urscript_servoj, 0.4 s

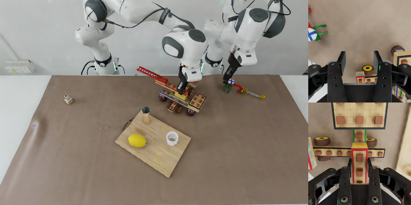R joints 36 25 17 -87 -8 108 -2, 423 111 155, -3 -3 -100, 84 -54 -1, 31. L joints -36 -30 20 -138 11 111 -70, 400 342 220, 0 0 -100, 77 -64 0, 49. Camera 1043 -50 897, -59 1 -81, 1 100 1
servoj([0.6313, 0.4338, 0.3020, -1.5107, -0.1419, 1.8899, -0.0280]) # right
rq_move(164) # right
servoj([-0.6361, -0.5170, 0.3526, -2.4141, 0.1837, 1.9340, -1.2205]) # left
rq_move(112) # left

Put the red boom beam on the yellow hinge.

servoj([0.6329, 0.4458, 0.3018, -1.4953, -0.1421, 1.8736, -0.0244]) # right
rq_move(255) # right
rq_move(110) # left
